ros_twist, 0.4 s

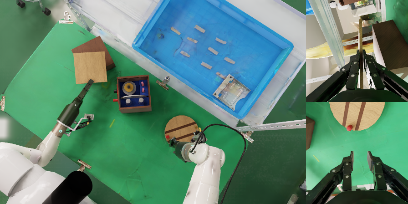R 394 -206 189, -6 20 -98, -33 -93 -17, 29. L 412 298 118, 100 8 2, 0 23 -97, 6. Camera 329 -141 1539, 13 10 -99, 60 -80 0

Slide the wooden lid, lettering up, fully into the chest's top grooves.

right_twist: {linear: {x: 0.000, y: 0.000, z: 0.000}, angular: {x: 0.00, y: 0.00, z: 0.00}}
right_gripper: {position: 0.030}
left_twist: {linear: {x: -0.085, y: -0.032, z: 0.043}, angular: {x: 0.62, y: 0.02, z: -0.29}}
left_gripper: {position: 0.000}
